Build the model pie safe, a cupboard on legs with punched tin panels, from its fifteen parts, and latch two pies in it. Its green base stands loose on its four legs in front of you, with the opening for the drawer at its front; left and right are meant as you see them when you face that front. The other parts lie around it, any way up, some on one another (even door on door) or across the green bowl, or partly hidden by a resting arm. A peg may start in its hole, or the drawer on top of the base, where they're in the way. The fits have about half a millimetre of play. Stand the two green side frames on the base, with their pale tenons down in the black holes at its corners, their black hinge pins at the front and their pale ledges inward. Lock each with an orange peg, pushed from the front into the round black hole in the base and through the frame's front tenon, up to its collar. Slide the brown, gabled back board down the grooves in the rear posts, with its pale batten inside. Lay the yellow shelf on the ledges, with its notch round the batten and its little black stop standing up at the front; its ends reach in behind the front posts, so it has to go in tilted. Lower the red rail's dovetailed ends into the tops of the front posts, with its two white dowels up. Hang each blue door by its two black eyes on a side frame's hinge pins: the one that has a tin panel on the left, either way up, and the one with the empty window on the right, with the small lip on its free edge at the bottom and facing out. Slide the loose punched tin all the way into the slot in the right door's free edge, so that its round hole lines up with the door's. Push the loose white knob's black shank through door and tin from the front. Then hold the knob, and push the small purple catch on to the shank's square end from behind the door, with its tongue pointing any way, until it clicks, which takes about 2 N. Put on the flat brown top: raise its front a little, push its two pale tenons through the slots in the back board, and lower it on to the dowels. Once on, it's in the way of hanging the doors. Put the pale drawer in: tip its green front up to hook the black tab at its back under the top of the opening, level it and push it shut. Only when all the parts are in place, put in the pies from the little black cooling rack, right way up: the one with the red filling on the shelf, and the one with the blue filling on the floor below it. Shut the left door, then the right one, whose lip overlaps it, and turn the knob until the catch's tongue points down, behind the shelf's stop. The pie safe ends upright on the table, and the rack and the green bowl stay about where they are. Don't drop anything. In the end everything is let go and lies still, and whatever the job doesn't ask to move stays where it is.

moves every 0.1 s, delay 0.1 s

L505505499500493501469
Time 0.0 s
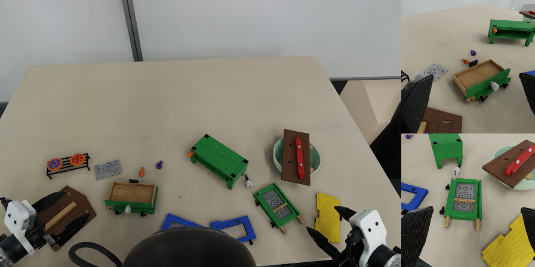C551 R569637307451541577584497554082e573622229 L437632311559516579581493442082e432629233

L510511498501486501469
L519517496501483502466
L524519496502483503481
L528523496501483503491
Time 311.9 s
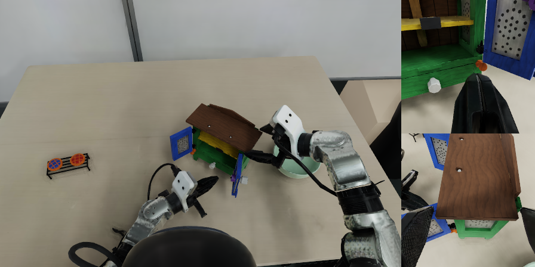C551 R532620345427551545553500585081e570604280 L515646335583498556556499417000e460641267

L519508498500503501500
L518506499501503501500
L515504499501503501500
L512503499501503501500
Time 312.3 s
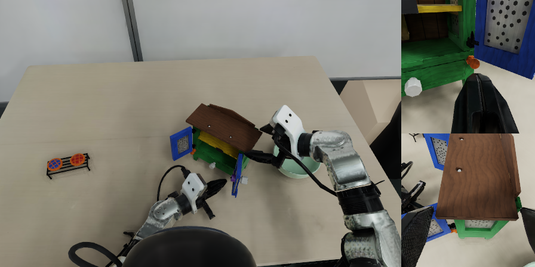C551 R532620345427551545553500585081e570604280 L521650335584499554554498416000e464640269

L510501499
L509499501
L508498501
L507498501
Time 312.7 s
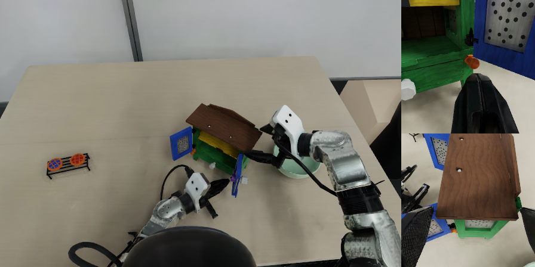C551 R532620345427551545553500585081e570604280 L523651336585500553553498415000e466639271

L507497501
L507497501
L507497502
L507497502
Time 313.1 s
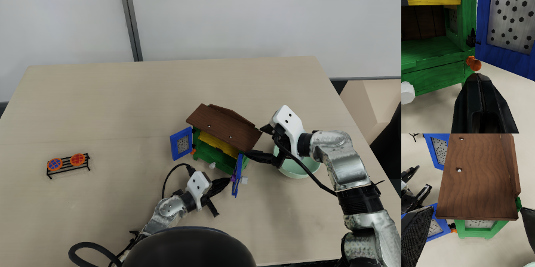C551 R532620345427551545553500585081e570604280 L523651337585500553553498415000e467639272

L506497500
L505497499
L505497498
L505497498
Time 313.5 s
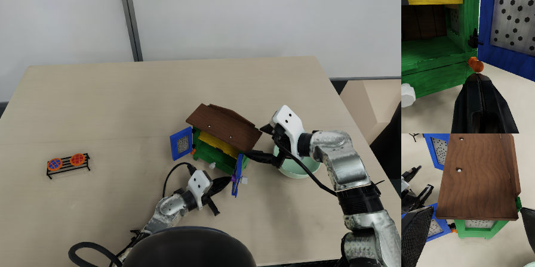C551 R532620345427551545553500585081e570604280 L524651338585500553553498415000e467638273

L505496498
L504497499
L503498499
L502499499
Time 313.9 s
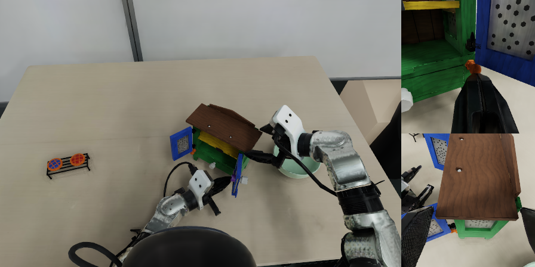C551 R532620345427551545553500585081e570604280 L525650338585500552552499415000e467638273

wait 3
R504498498 L495500498
R507495495 L489499495
R511492493 L486500493500499500514
R510490491 L484501494499498500509
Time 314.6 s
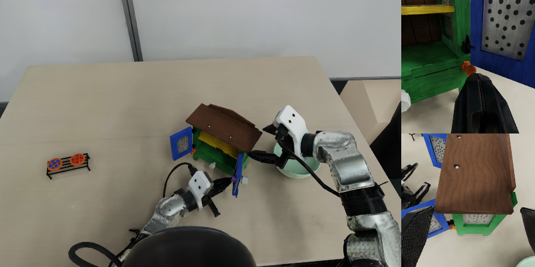C551 R535620344428551546553499585081e571603279 L523650336586499551551500414002e466639272

R509489489 L484500496498495500514
R510488488501500502500 L484499497497492499508
R493486484504502507500 L482499499497490500514
R476484481507503512500 L481499500497490500510
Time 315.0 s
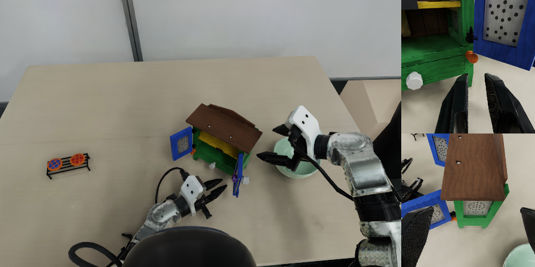C551 R539617341428550548554499584081e574602275 L519650334583501556556499417018e462641267

R473483484507501511500 L484500501498493500505
R483484491505500506500 L475500502497490500510
R494490498502500502500 L462501504495485501509
R499497499 L465500503495486500506
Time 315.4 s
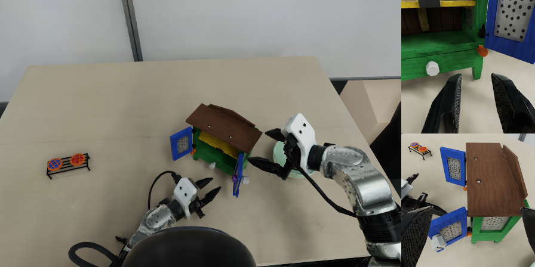C551 R532613336424540551556500583081e577605271 L512650334576504564564498424030e459643262

L465498504496486500510
L460499504496485500509
L458501504496485501505
L458500505496485500510
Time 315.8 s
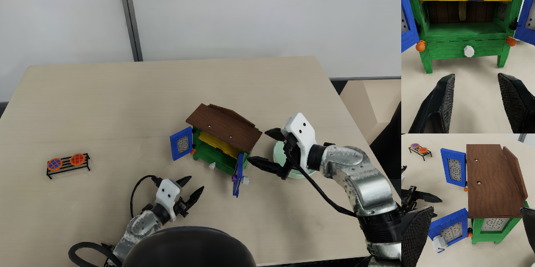C551 R532613336424540551556500583081e577605271 L500650334565508576576496435041e454644256

L455500505495484500510
L454501505495484501506
L454501505495484501500
L453502505495484501500
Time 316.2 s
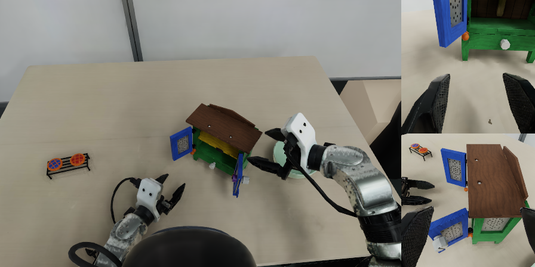C551 R532612336424540551556500583081e577605271 L486649336550512586586494450050e450643252

L451502505495484501500
L451502505495484501500
L451502505495484501500
L450503504495484501500
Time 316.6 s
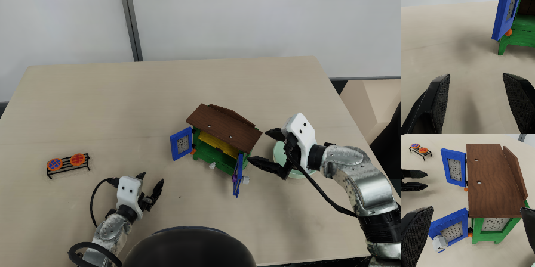C551 R532612336424540551556500583081e577605271 L471649338534517592594493466050e447642250

L465503502496489501500e498500496
L465503502496489501500e499500498
L459503503496487502500
L451503505496484503500
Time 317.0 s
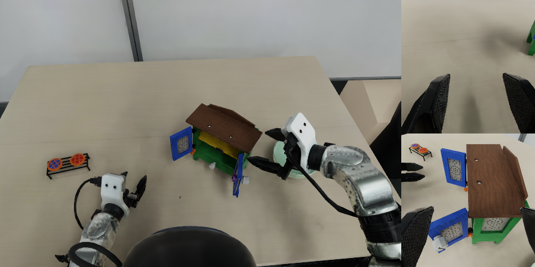C551 R532612336424540551556500583081e577605271 L460650339522521595598492480050e447642250

L464502503497488502500
L464503503496488502500
L459503504496487502500
L452503505495485502500
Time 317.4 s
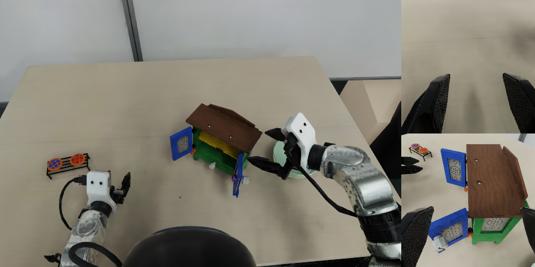C551 R532612336424540551556500583081e577605271 L448650341508525597600494494050e446641251

L450504505495483501500
L452504504495483501500
L456505503495485501500
L466504501496489501500
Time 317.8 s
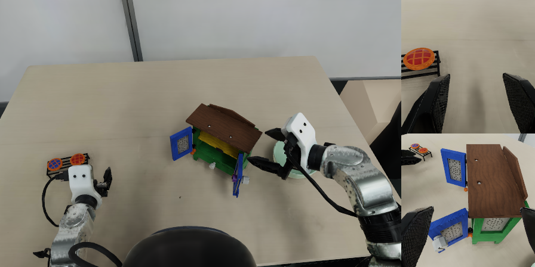C551 R532612336424540551556500583081e577605271 L434650343491529595599496511050e444640254

L472504502497491501500
L475504502498492501500
L475504502498492502500
L476502501498493502500
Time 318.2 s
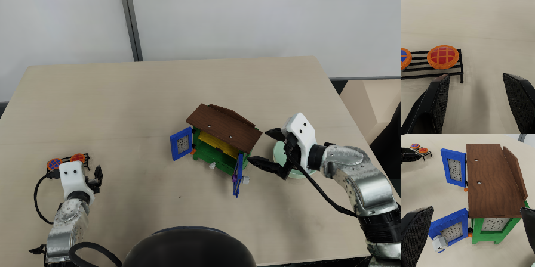C551 R532612336424540551556500583081e577605271 L428652345483533593598495520050e444639257

L479501501499494503500
L481501500499495502500
L482501500499495502500
L482500500499495502500
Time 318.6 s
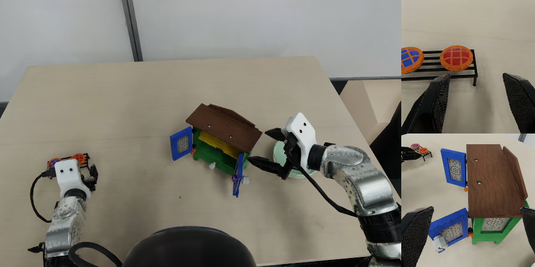C551 R532612336424540551556500583081e577605271 L424653346478534592597496524050e443638259

L482500500499495503500
L484499499499496502500
L487498499500497502500
L490498498500497502500
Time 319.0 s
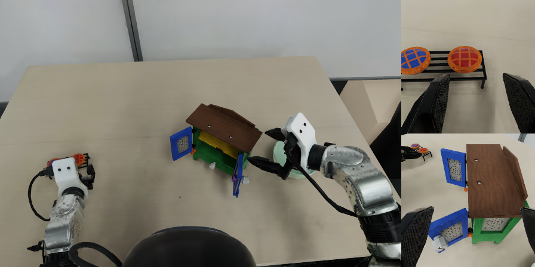C551 R532612336424540551556500583081e577605271 L421654346476535591596497527050e443638261

L491498498500498502500
L491498498
L492498498
L493498498
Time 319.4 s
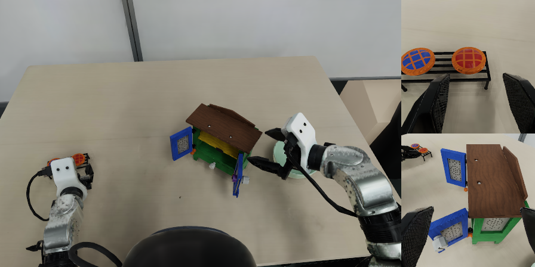C551 R532612336424540551556500583081e577605271 L420653346474535590596498528050e443638261

L496499499
L497500499
hold
hold
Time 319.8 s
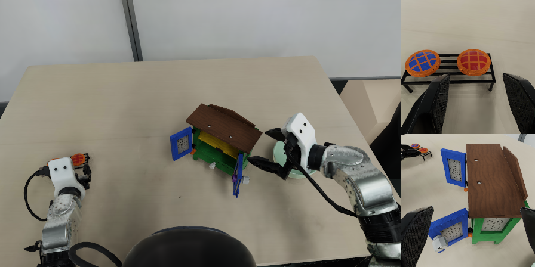C551 R532612336424540551556500583081e577605271 L419653346473534590596499529050e443637261

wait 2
L498504506
L496505511
L496506514
L499504510
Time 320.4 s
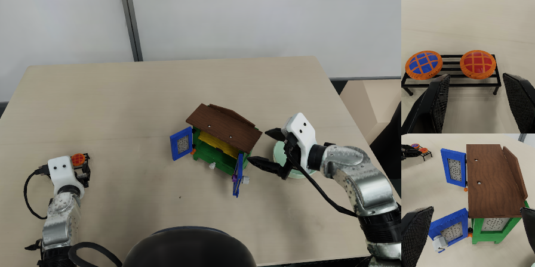C551 R532612336424540551556500583081e577605271 L417654348472534590595499530050e443636263

L500503508
L501502508
L500501510
L500501510
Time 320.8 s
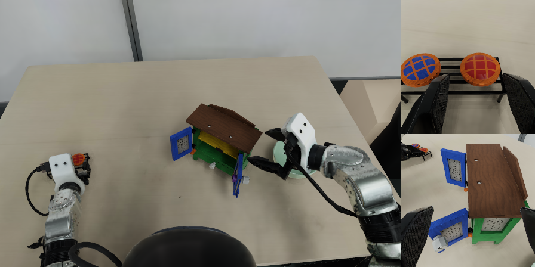C551 R532612336424540551556500583081e577605271 L416656351472535590595499530050e443635266

L500501510
L501502509
L501500506
L502499503
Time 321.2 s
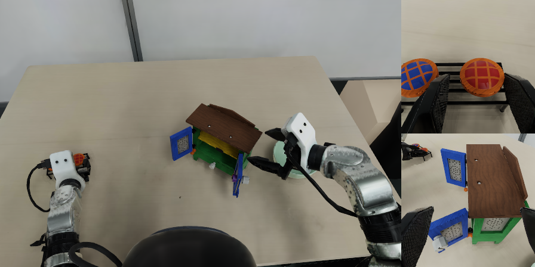C551 R532612336424540551556500583081e577605271 L415657353472535589595499530050e443633269

L503498503501501500460
L503497503501501501460
L504498503501501500462
L504497503500501500462
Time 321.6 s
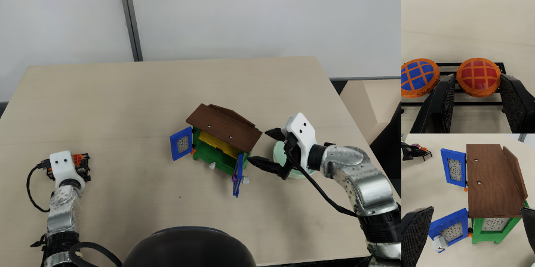C551 R532612336424540551556500583081e577605271 L415657353472535590595499530039e443633269

L503498502500501500462
L503499502
L502498502
L501498501
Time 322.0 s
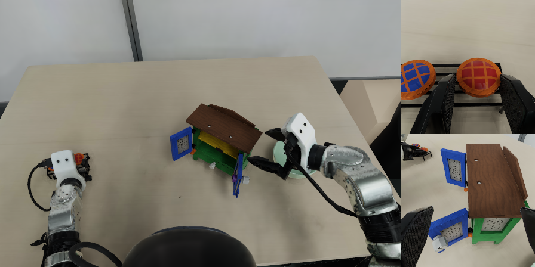C551 R532612336424540551556500583081e577605271 L416657354473535590596499529039e443633270

hold
hold
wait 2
L500495500
L500489500
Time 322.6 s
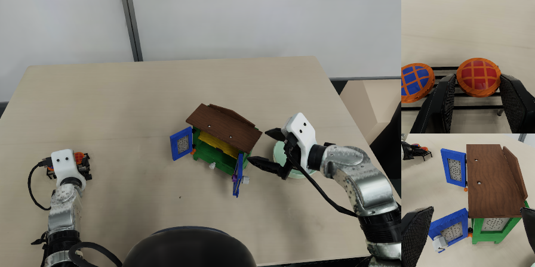C551 R532612336424540551556500583081e577605271 L416656354473534590596499529039e443633270

L502483497500502500490
L503480494500504500490
L515481488500508499490
L525482483500511499490
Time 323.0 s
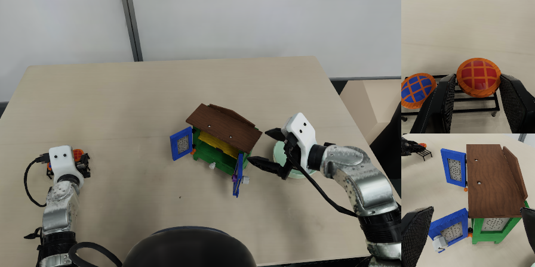C551 R532612336424540551556500583081e577605271 L417651353476535591597500525039e442633267

L531482482500512499490
L533482483501512499490
L535485483501511499490
L535487483501510499490
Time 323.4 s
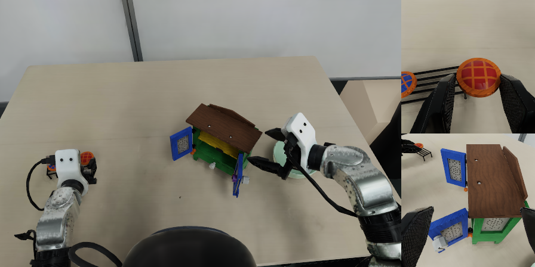C551 R532612336424540551556500583081e577605271 L429645347490535593599500511039e440635261

L537488485500510499490
L539491486499510499490
L539493486499510499490
L539495486499509499490
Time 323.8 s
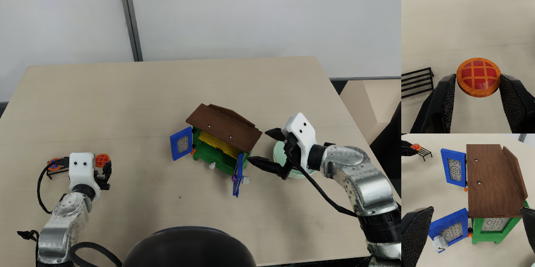C551 R532612336424540551556500583081e577605271 L442640343502534594600500498039e440637258

L539495487499509499490
L539495488499509499490
L540496490498510499490
L541495492499510499490
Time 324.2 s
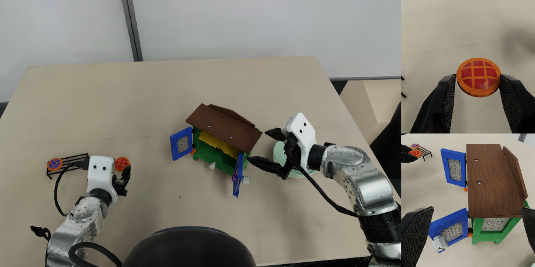C551 R532612336424540551556500583081e577605271 L456638339512534593599500487039e443638258

L541496493499510499490
L541496494498509499490
L541496495498509499490
L541497496498510500490
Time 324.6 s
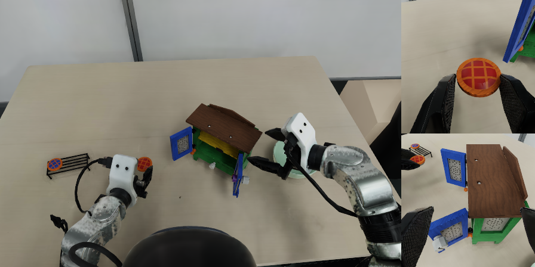C551 R532612336424540551556500583081e577605271 L471635337524534591597499475039e447639262

L541499498498510500490
L542499500498510500490
L542500501498510500490
L541501503498510500490
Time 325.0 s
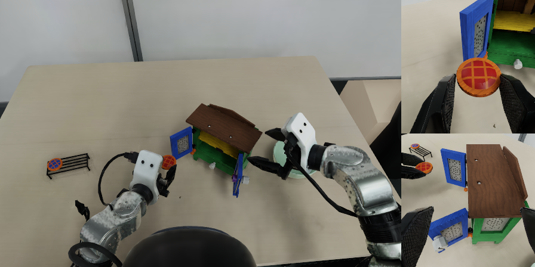C551 R532612336424540551556500583081e577605271 L485632338535533588593500463039e452638268

L539501506498509500490
L535501507498508500490
L525501506498505500490
L519502507499504500490
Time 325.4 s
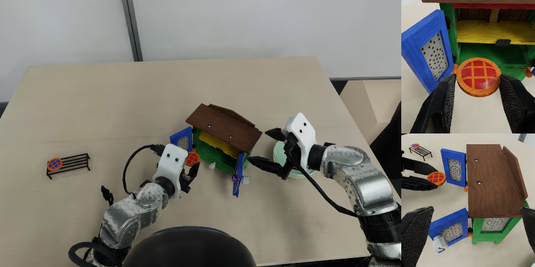C551 R532612336424540551556500583081e577605271 L499631340545534583588499453039e457636274

L517501509499503500490
L516501509500503500490
L513501508
L511501506499502499490
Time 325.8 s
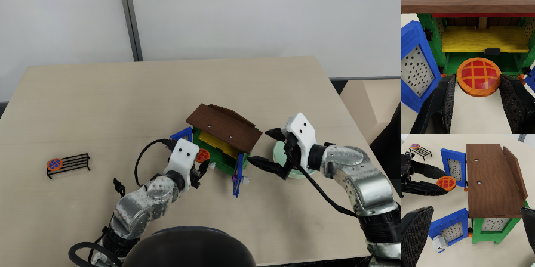C551 R532612336424540551556500583081e577605271 L504631342548535581586500449039e459634277

L509500506
L509499505500502499490
L509499505
L509499505
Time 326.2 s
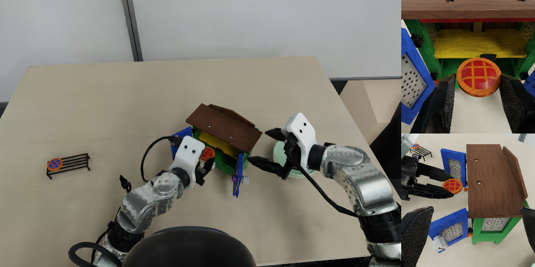C551 R532612336424540551556500583081e577605271 L507631344550535579585499447039e461633279

L507499505500501500490
L505499503
L503499501
hold
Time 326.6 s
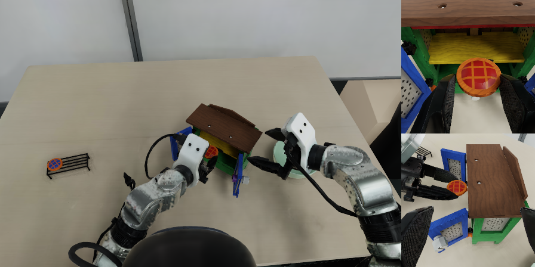C551 R532612336424540551556500583081e577605271 L509631345550536579584500446039e462632280

L501499501
L501499501
hold
hold
hold
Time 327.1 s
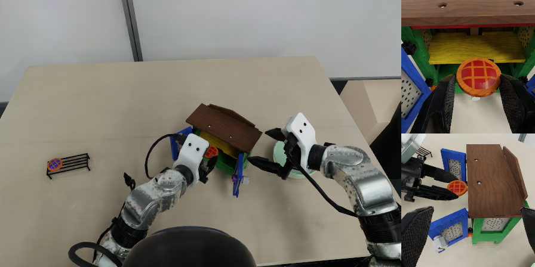C551 R532612336424540551556500583081e577605271 L509632345550536579584500446039e462632280

L503499503
L505499506
L508500510
L510501513
L511502516
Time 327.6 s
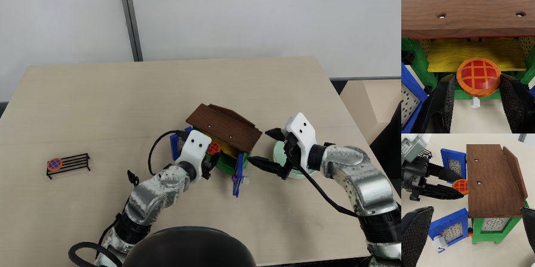C551 R532612336424540551556500583081e577605271 L511631348550535579584499446039e463631281

L511503517
L511504517
L510503515
L507503512
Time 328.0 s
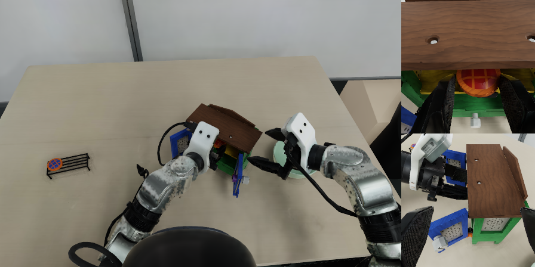C551 R532612336424540551556500583081e577605271 L515631354551535579584499446039e467627285

L505502509
L505501508
L505500506
L503503504
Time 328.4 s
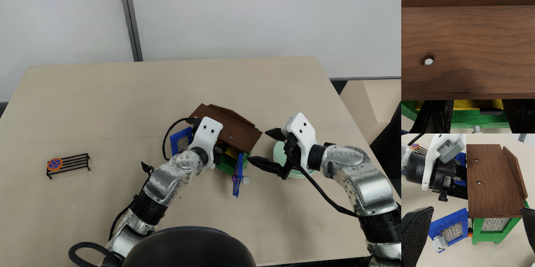C551 R532612336424540551556500583081e577605271 L517631358550535579585499447039e469625286

L502505502
L502506501
L502507500
L501506500
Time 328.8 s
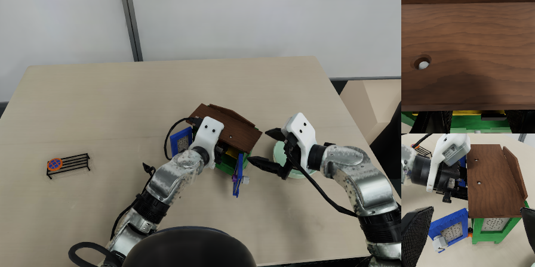C551 R532612336424540551556500583081e577605271 L517633359550535579585499447039e470624287

L501504499
L501503499
L501502499
hold
